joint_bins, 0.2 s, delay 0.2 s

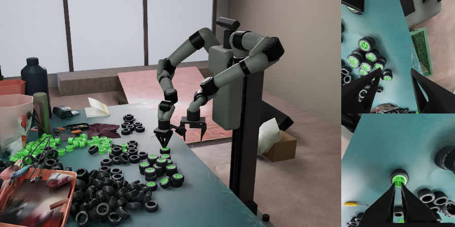R joints -50 14 -80 -99 -34 35 -76, 358 88 42, -1 0 -100, 71 70 -1, 13. L joints -77 87 -92 -121 -12 2 -59, 296 291 150, 0 -1 -100, -91 41 0, 66. Camera 907 1704 827, -32 -88 -34, -94 34 0

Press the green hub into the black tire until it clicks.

129 128 128 129 127 128 129 41 128 128 128 128 128 128 128 192
